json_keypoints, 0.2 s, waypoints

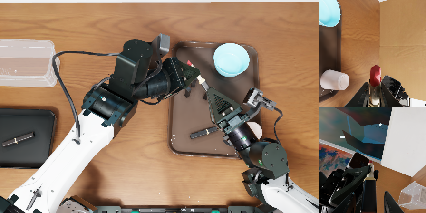R 281 -78 284, 76 58 29, 37 -1 -93, 28. L 323 -39 303, 38 -84 -39, -3 -43 90, 9. Camera 26 42 908, 34 0 -94, 0 -100 0
{"right": {"points": [189.7, -147.4, 249.4, 272.1, -77.3, 306.6, 289.6, -78.0, 262.2]}, "left": {"points": [276.7, 61.6, 349.6, 322.3, -45.3, 316.1, 323.1, -32.8, 289.9]}}

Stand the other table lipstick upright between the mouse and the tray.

{"right": {"points": [189.6, -148.0, 250.6, 269.9, -80.0, 316.8, 291.7, -77.2, 255.5]}, "left": {"points": [287.7, 69.9, 354.5, 333.2, -35.8, 318.5, 333.8, -26.0, 297.8]}}
